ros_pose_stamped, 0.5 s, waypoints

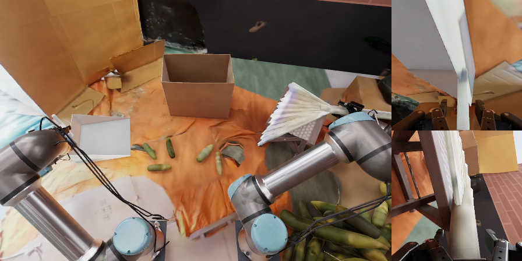R 598 -694 260, 74 66 -16, 22 -1 98, 68. L 564 724 165, 76 -20 -61, 10 98 -19, 49. Camera -105 2 1239, 51 1 -86, -1 -100 -2
right_pose: {position: {x: 0.5980, y: -0.6942, z: 0.2601}, orientation: {x: 0.364, y: 0.668, z: 0.611, w: 0.218}}
right_gripper: {position: 0.0685}
left_pose: {position: {x: 0.5642, y: 0.7238, z: 0.1654}, orientation: {x: 0.005, y: 0.899, z: -0.111, w: 0.425}}
left_gripper: {position: 0.0487}

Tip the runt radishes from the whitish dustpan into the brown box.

right_pose: {position: {x: 0.5979, y: -0.6942, z: 0.2602}, orientation: {x: 0.364, y: 0.669, z: 0.610, w: 0.217}}
right_gripper: {position: 0.0682}
left_pose: {position: {x: 0.5713, y: 0.7228, z: 0.1640}, orientation: {x: 0.005, y: 0.899, z: -0.111, w: 0.425}}
left_gripper: {position: 0.0482}
